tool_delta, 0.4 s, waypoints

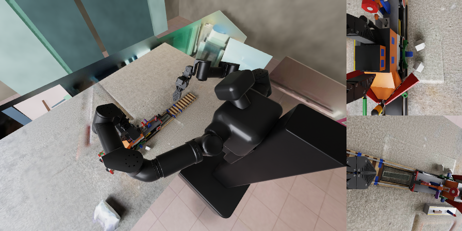R 7 830 652, -36 87 -35, -84 -13 53, 0. L -298 824 355, -12 98 13, -71 0 -70, 68. Camera 996, -1 85 52, 100 1 0

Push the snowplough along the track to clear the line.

R500500500500500500500 L501500467500500500503
